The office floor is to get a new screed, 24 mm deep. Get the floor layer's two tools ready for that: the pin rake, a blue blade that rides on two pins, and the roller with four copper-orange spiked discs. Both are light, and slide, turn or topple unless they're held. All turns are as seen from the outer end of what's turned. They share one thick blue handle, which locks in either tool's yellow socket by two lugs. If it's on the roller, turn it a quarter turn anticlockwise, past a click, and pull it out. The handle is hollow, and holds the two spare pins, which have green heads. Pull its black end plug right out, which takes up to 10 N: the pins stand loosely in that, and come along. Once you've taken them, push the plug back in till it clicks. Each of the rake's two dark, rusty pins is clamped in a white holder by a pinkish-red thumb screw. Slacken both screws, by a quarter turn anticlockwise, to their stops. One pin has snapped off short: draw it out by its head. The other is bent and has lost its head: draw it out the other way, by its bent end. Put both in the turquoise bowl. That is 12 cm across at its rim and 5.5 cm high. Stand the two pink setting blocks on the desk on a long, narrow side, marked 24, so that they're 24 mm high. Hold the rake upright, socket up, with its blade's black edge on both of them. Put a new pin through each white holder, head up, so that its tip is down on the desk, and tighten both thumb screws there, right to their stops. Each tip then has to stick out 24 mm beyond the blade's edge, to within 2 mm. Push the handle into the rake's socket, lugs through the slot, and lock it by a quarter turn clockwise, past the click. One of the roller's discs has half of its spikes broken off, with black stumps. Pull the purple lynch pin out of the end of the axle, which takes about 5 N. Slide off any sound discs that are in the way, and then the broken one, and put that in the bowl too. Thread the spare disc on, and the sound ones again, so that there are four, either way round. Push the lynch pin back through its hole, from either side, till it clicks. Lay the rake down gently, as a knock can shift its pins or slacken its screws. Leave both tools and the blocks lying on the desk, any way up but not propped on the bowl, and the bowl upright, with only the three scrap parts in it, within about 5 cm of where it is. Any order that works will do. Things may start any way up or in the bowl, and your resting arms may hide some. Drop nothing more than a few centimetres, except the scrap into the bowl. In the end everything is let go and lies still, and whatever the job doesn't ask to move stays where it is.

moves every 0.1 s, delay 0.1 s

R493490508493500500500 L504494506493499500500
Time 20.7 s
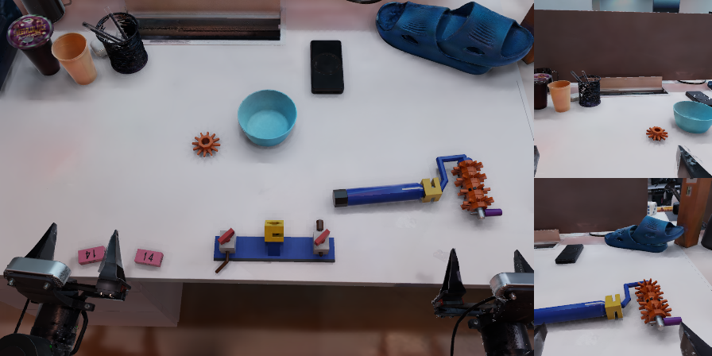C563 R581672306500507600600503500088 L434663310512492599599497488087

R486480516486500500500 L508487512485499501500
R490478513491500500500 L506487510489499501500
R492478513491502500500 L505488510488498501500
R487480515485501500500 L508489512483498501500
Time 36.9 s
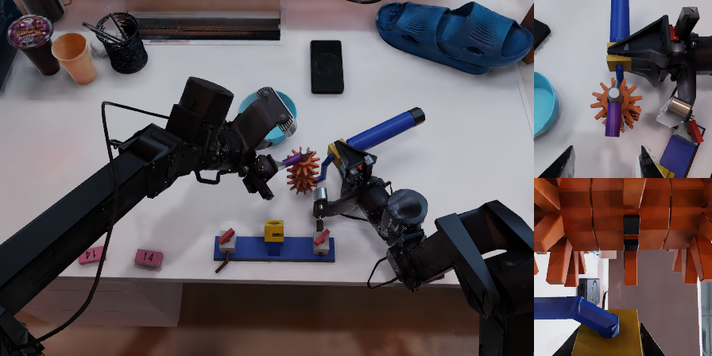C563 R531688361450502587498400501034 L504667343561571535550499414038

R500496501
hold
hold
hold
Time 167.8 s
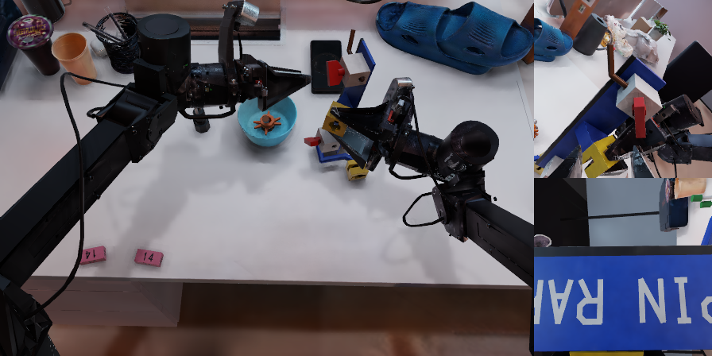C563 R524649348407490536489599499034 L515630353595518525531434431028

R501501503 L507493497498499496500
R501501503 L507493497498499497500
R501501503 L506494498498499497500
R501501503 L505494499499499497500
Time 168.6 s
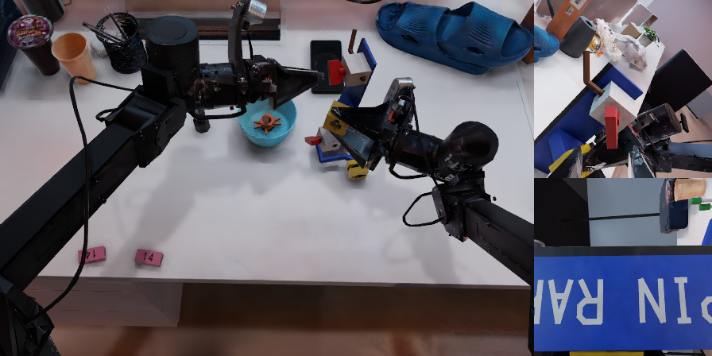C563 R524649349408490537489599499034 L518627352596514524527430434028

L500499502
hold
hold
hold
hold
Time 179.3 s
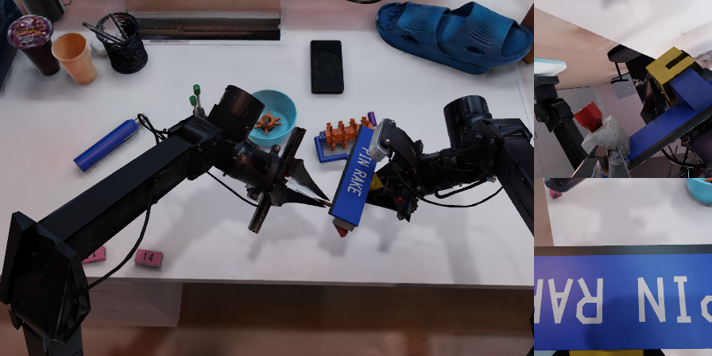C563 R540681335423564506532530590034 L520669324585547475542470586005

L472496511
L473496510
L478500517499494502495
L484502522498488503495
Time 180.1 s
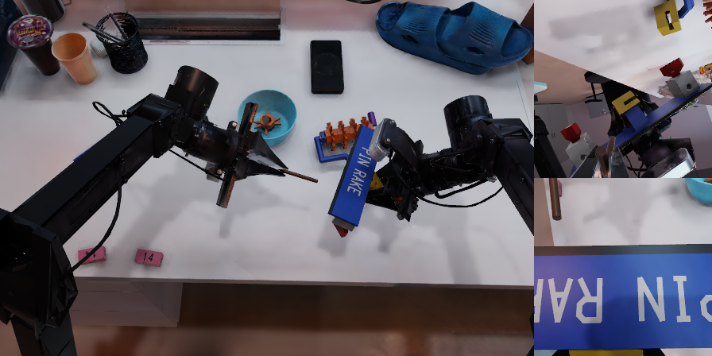C563 R540681335423564506532530590034 L507673341583556495522477595005

L491505533498479506495
L491505533498479506495
L491505534498479506495
L492506534498479506495
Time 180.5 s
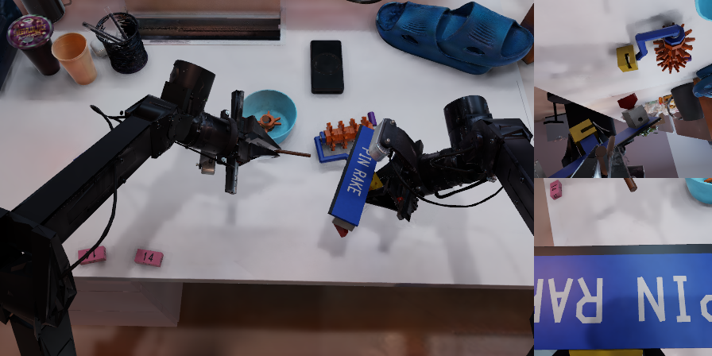C563 R540681335423564506532530590034 L504676352576563514499480598005

L491507534498479506495
L491507534498479506495
L491506535498479506495
L491506534498479506495
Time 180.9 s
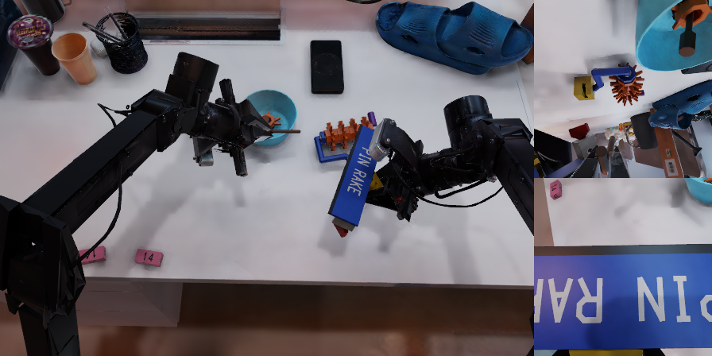C563 R540681335423564506532530590034 L501680363566570528478482596005

L491507533498479506495
L491508532497479507495
L491507529497480506495
L492506524497483505495
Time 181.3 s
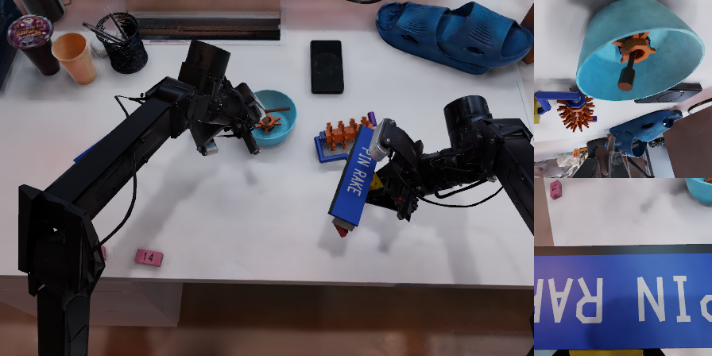C563 R540681335423564506532530590034 L497684377548577542454481587005

L493504519498486504495
L496501511499492503495
L498503506500495502495
L499506504500496501495
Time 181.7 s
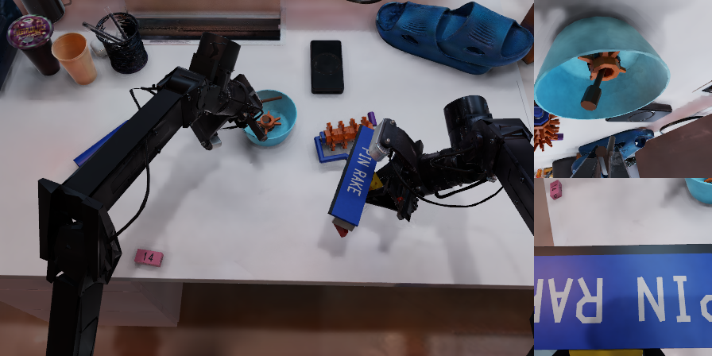C563 R540681335423564506532530590034 L495686381539580546445481581005

L499507505500496500495
L499507505
L500505505501498501495
L499505505501497501495
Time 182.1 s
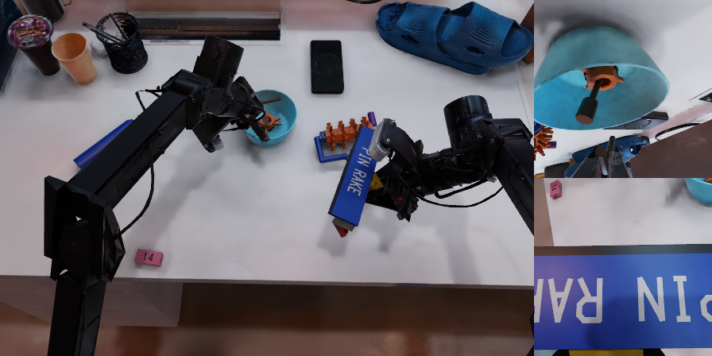C563 R540681335423564506532530590034 L495689383537581547442481579005

L499505506501497501495
L500502505
L500500504
L501496503
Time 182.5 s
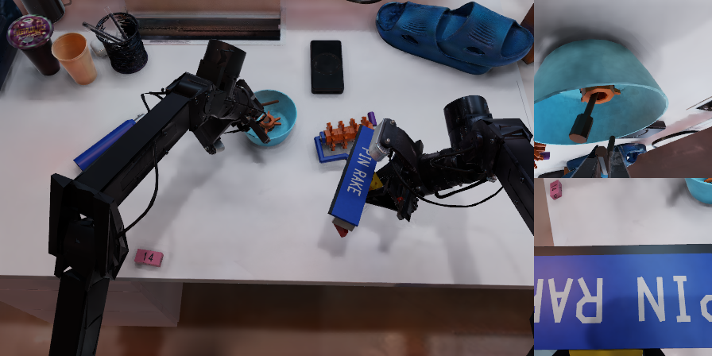C563 R540681335423564506532530590034 L494692383534581547440480578005

L501496502
L501496502
L501496502
L501497502
L501497501
L500498501
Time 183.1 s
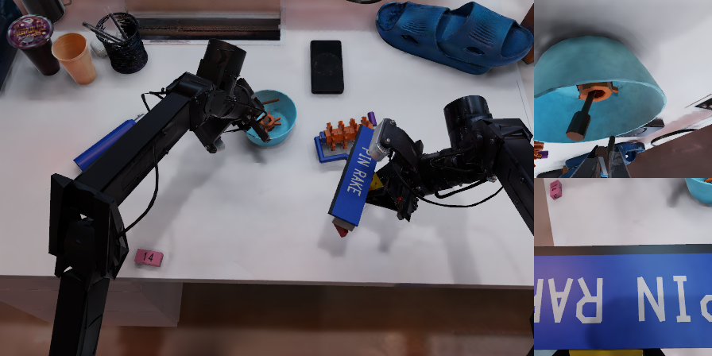C563 R540681335423564506532530590034 L495691384534581548440480577005

hold
hold
L500500500500500500525
L500499500500500500525
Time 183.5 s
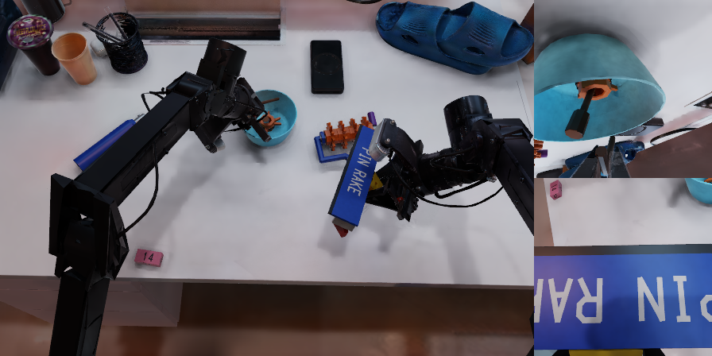C563 R540681335423564506532530590034 L495691384535581548440480577007

L500499500500500500519
hold
hold
hold
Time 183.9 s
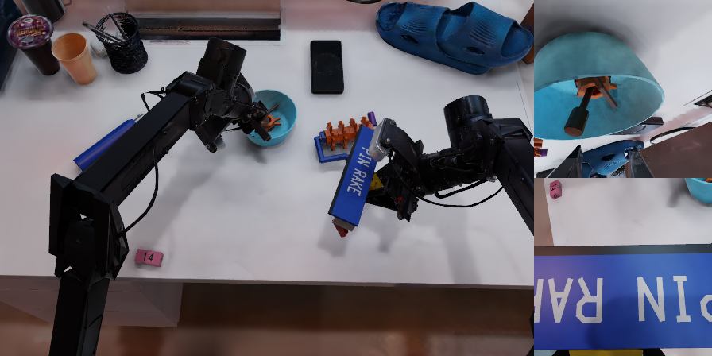C563 R540681335423564506532530590034 L495691384535580548440479577028

hold
hold
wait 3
L497486497499502500500
L494472494499504501500
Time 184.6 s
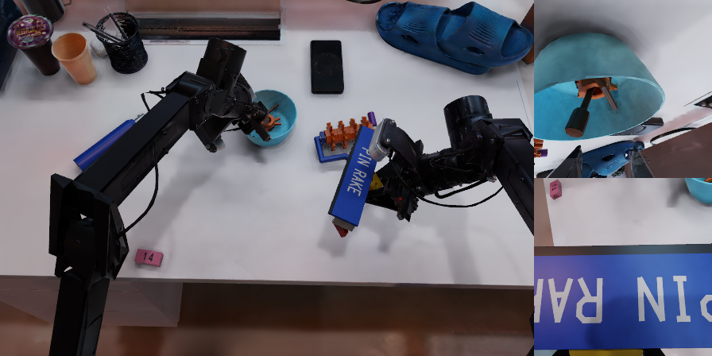C563 R540681335423564506532530590034 L495690384534581548440480578028

L485479486499512502500
L477493478499518503500
L471503476499521504506
L472506475499522505506
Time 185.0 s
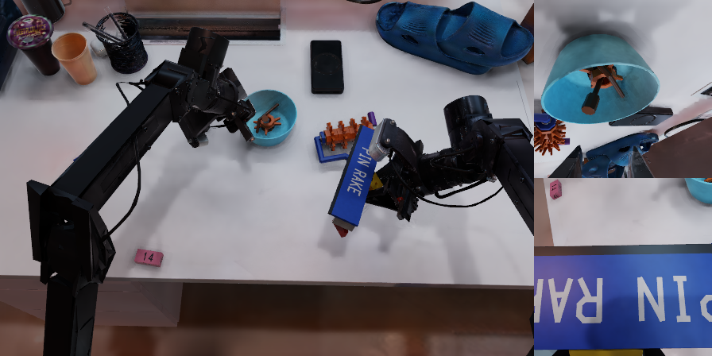C563 R540681335423564506532530590034 L487685378539583540455480587030

L475503474500523504507
L476502474500524504500
L475503474499524504505
L475504473499523504500
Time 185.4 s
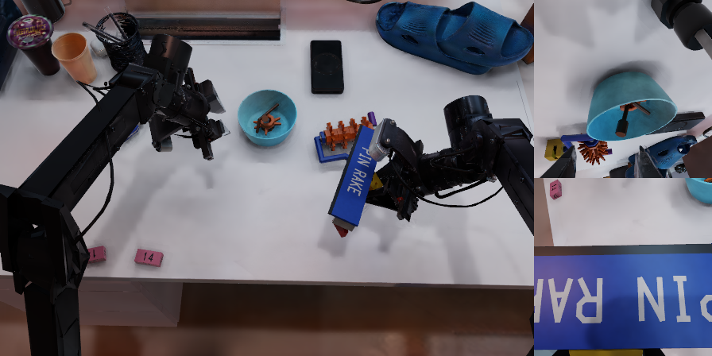C563 R540681335423564506532530590034 L478687369544585527481479596037

R500500500484513501490 L473505472498523504505
R500500500468526502490 L474504472499523503500
R500500500458535503490 L474504471499523503505
R500501500455537504490 L474504472499523503500
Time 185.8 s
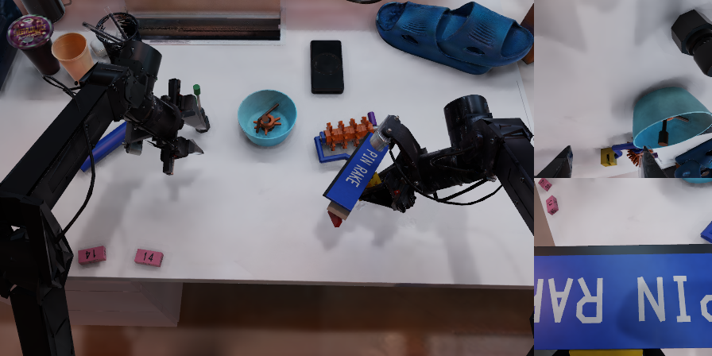C563 R540681335423564506551555567034 L467688360546588514508481598043

R500501500455537504490 L474504472498523504500
R500501499455537504490 L474504471498524504500
R500501499455537504490 L474504471498524503505
R500501499455537504490 L472504472498523503505
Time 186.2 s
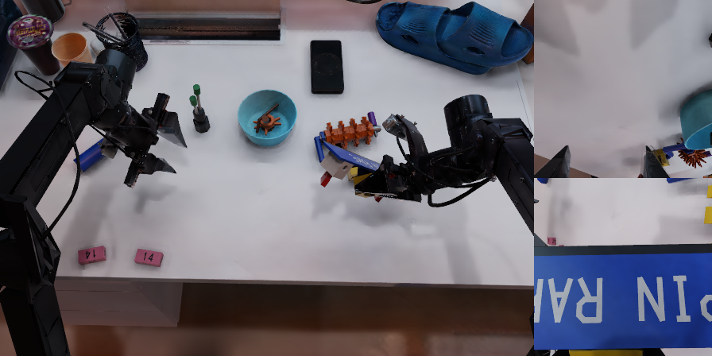C563 R540681334423564506564577502034 L457690351544590500535483592046

R500501500455536504490 L471505472498523504506
R501501500455536504490 L471506472498523505500
R501501499454537504490 L472506471498523504505
R500500499454537504490 L472505471498522504500
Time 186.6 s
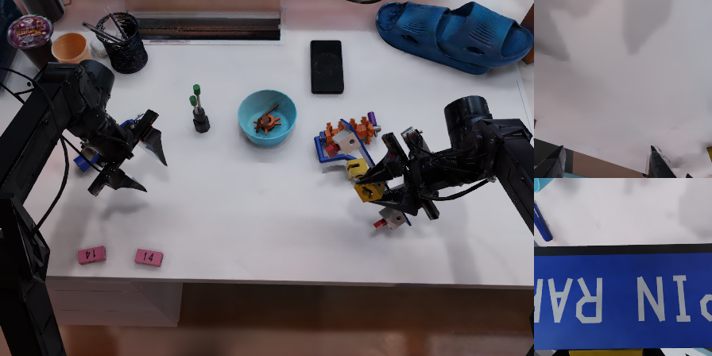C563 R540681334423564506546561436034 L447692343537592488559487580052

R512491497472528501490 L474504474498520504505
R524483496489519497490 L477503477498518503500
R532478495499513494490 L481503479498516503500
R533478495502510493490 L481502479498515503500
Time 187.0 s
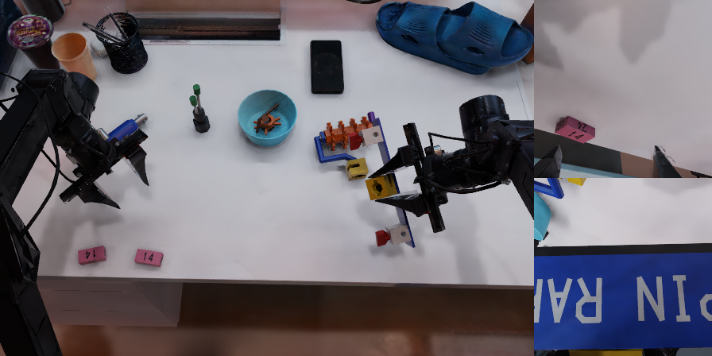C563 R547675334426566514524545414034 L438693336530593479575490565056

R533481493501510493490 L480502480498516503500
R532480494502510493490 L480502480498515502500
R532478495503510493490 L480503479498515502506
R533478495503509493490 L480502479498515503506
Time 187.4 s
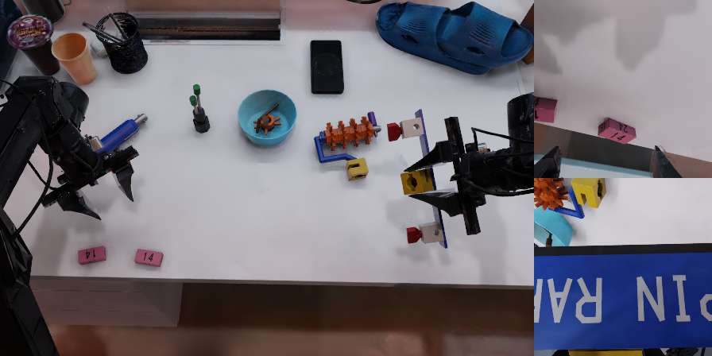C563 R557668332432570523517545413034 L432694331523594474585493552057

R533479495502509493490 L481502480498515503500
R532480495502509492490 L481502480497515503500
R529481495502508493490 L482502481497514502500
R526484495502507493490 L484502483498512502500
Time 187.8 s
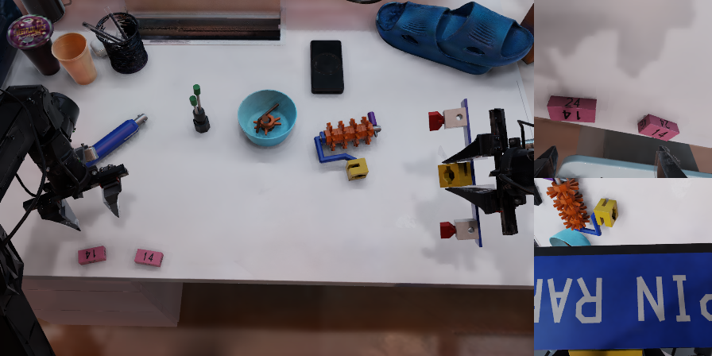C563 R570659331442574534509547412034 L424695324514594469594497535061

R522487495502506494490 L487501486498510501500
R513493496501504496490 L492501491499507501500
R507497498501501497490 L495505491499504500500
R503500500 L497508491499503500500
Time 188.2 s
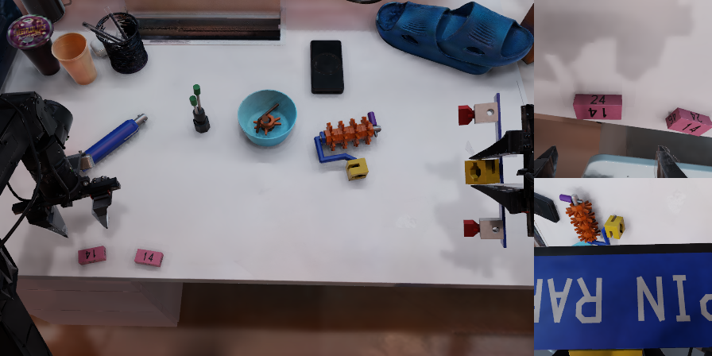C563 R575655330447575538506548413034 L421696321510594468596499527061

R502500500 L497509491499503500500
R502501500 L497508493
R502501500 L497507493
L498507493499502501500
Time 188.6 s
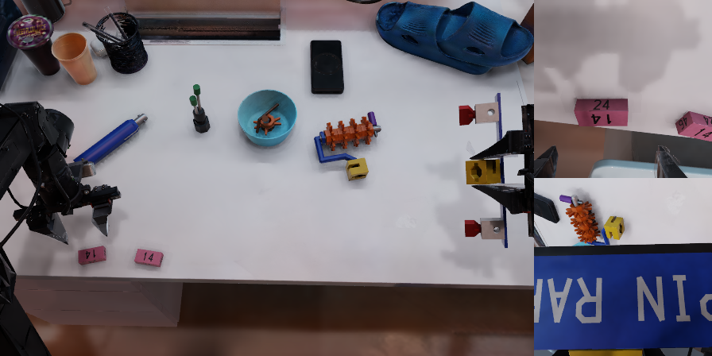C563 R575655330447576538506548413034 L420699319509594468597499524061

L498506493
L498506493
L498503494
L499501495
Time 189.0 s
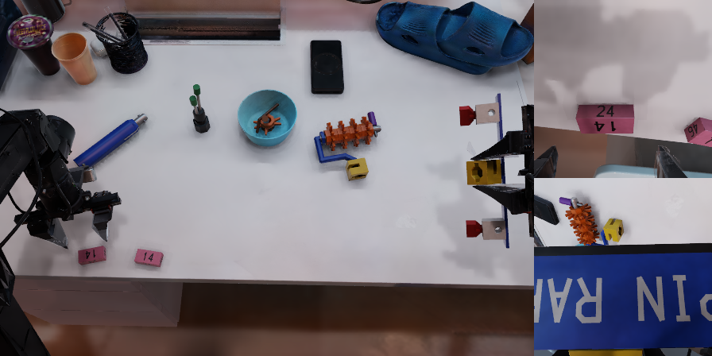C563 R575656330448576538507548413034 L419702318508594467597500523061

L500500496
L500500496
L499500496
L499500496
L500499497
L500499497
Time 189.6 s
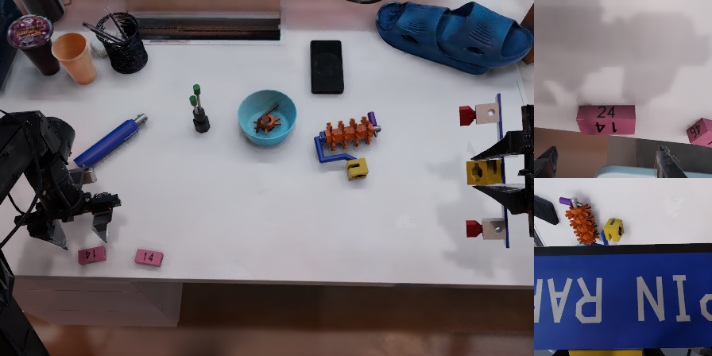C563 R575656330448576538507548413034 L419702318508594467597500523061

L500500498
hold
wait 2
L500511495499501500500
L500522490
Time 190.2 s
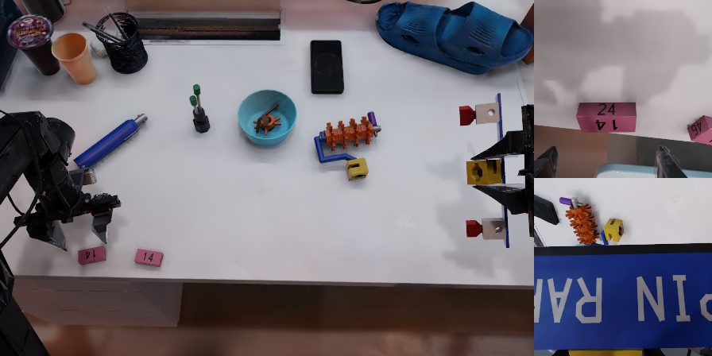C563 R575656330448576538507548413034 L419702317508594466597500522061

L500524492
L500520497
L500513500
L501509500
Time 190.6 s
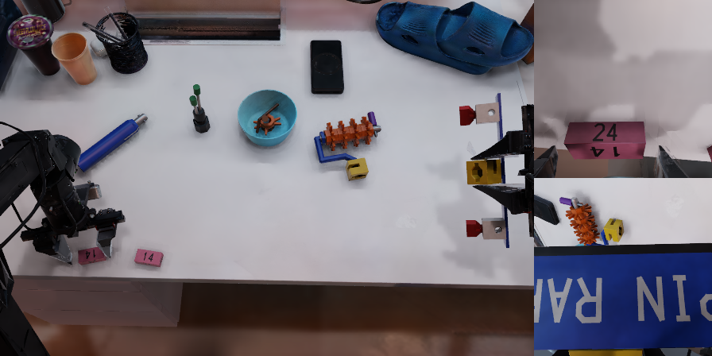C563 R575656330448576538507548413034 L420710313508594465598500522061

L500505501501500500474
L500503501500500500474
L500502502500500500483
L500502501500500500491
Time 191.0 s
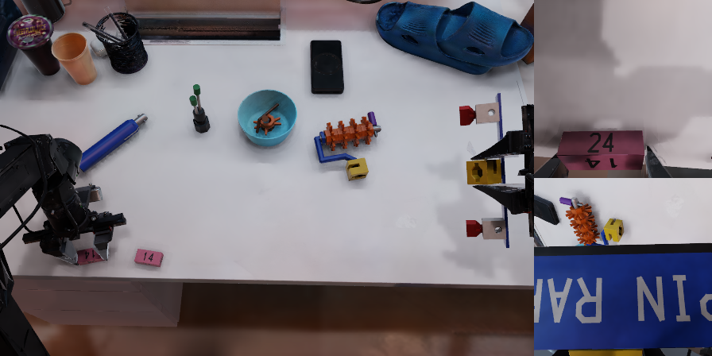C563 R575656330448576538507548413034 L420711313508594466598500522045

L500502501500500500491
L500502501500500500491
L505487503503500500490
L510472505505500501490
L523472508510500502490
L534481509513499503490
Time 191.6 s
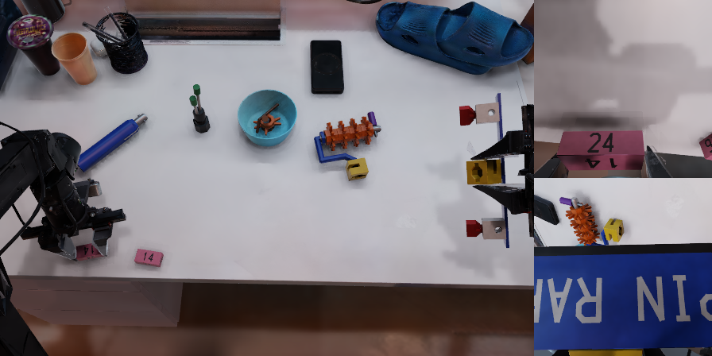C563 R575656330448576538507548413034 L422704315506596472598500521046

L532492508512499502490
L532493510514498502490
L534493512516497503490
L531493511514498503490
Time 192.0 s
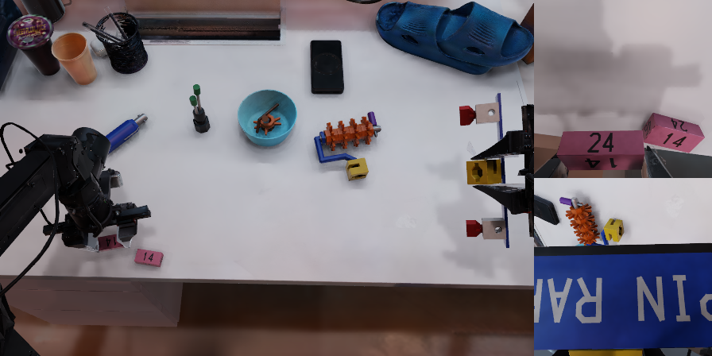C563 R575656330448576538507548413034 L433702317502599485598501520046

L530494512514497503490
L531494512516497503490
L529494512514498503490
L531495513515498502490
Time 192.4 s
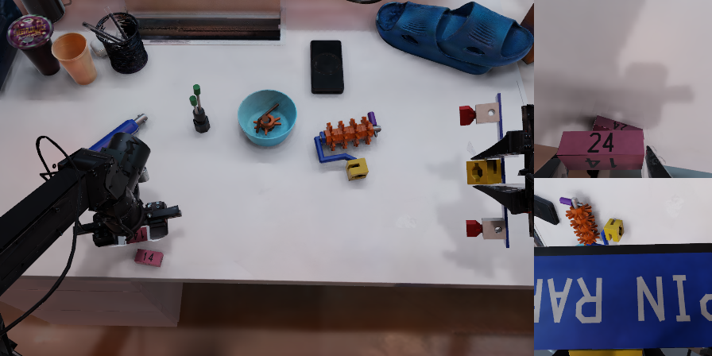C563 R575656330448576538507548413034 L447700320499600504598501520046

L532496513516498503490
L528495512515498503490
L530495513516497503490
L533496514517497503490
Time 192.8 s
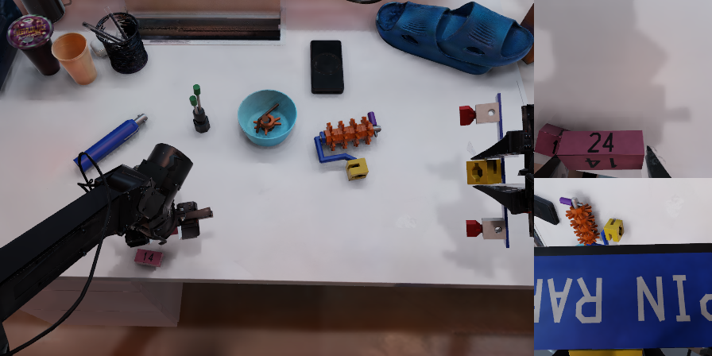C563 R575656330448576538507548413034 L458699323494598520598502521046

L529496513515497502490
L530497514516497502490
L532498514517497503490
L530498513515498503490
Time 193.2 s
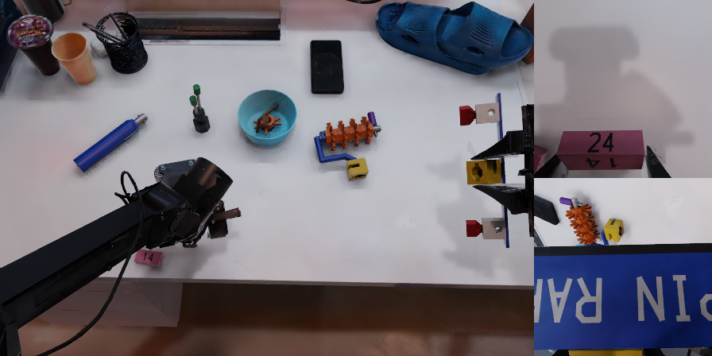C563 R575656330448576538507548413034 L468699326490593536598502522046

L530497513516498502490
L533495515518498503490
L530495514516498502490
L531495514516498501490
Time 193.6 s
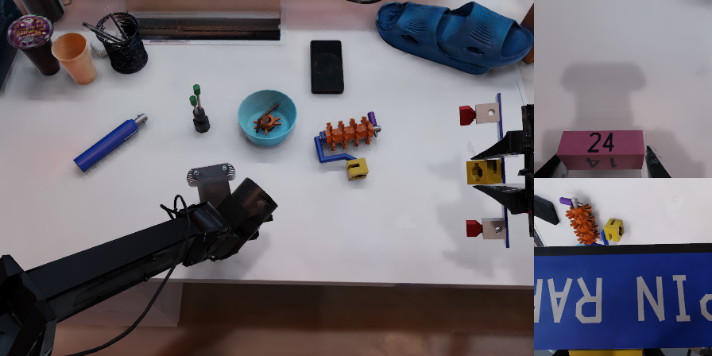C563 R575656330448576538507548413034 L482700329486584553598503521046

L533495515518497502490
L529495514517497502490
L531496513517498501490
L533497515518498502490
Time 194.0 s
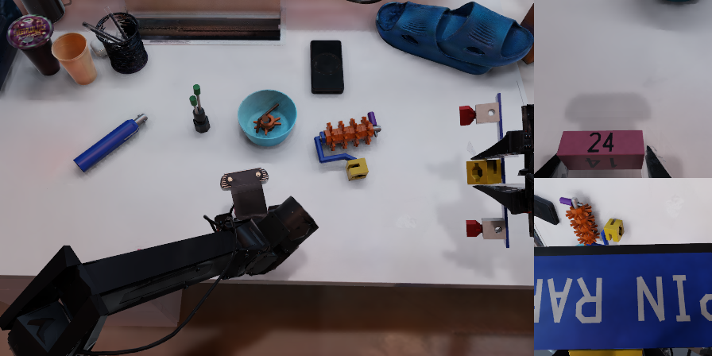C563 R575656330448576538507548413034 L492701332483575564597503522046

L529497514516498502490
L531497511516498502490
L533497513518497502490
L529498511517498501490
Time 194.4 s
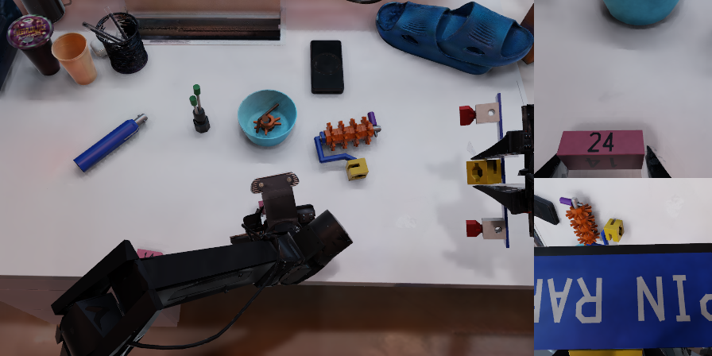C563 R575656330448576538507548413034 L503702336480562576597503523045

L529498510516499501490
L527496512516498502490
L526497510515498502490
L519496506512498501490
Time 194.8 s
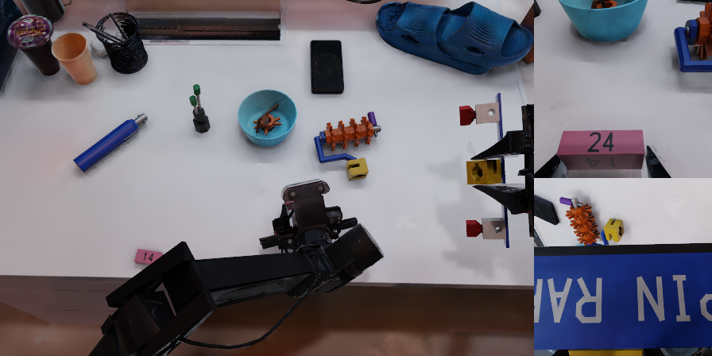C563 R575656330448576538507548413034 L515705340478546586597502524045

L513498505509499500490
L509500505508499500490
L508502504507499500490
L507501503506499500490
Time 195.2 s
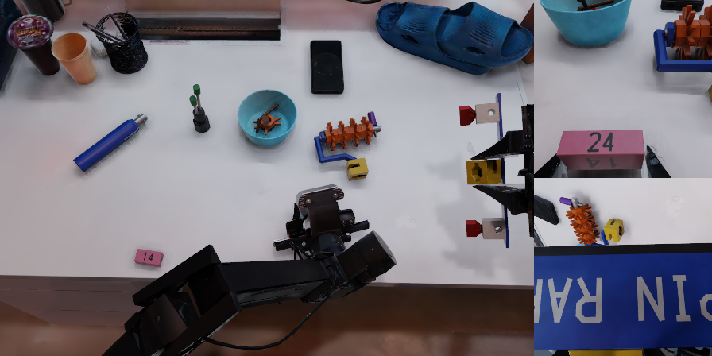C563 R575656330448576538507548413034 L519707341477540589597502524045

L507498503505499500490
L506497503505498499490
L503499502504498499490
L501501501504499499490
